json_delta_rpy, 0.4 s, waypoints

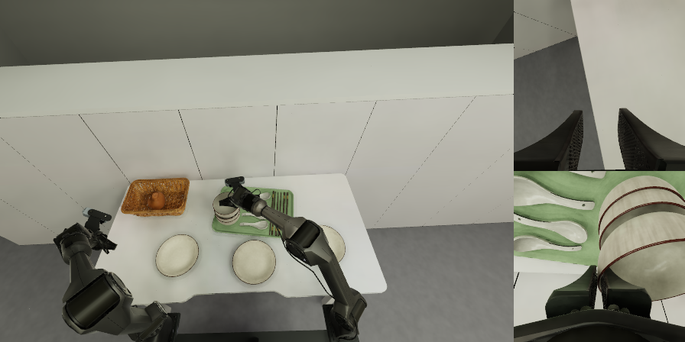R 432 39 147, 47 11 -87, -15 99 4, 4. L 256 548 209, 37 34 -87, -22 -87 -43, 26. Camera -115 -40 987, 65 0 -76, -4 -100 -3

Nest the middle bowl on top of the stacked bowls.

{"right": {"position": {"x": 4.0, "y": 5.0, "z": 12.1}, "rotation": {"roll": 1.6, "pitch": -2.2, "yaw": 0.0}, "grip": 0.00}, "left": {"rotation": {"roll": -0.1, "pitch": 0.0, "yaw": 0.0}}}
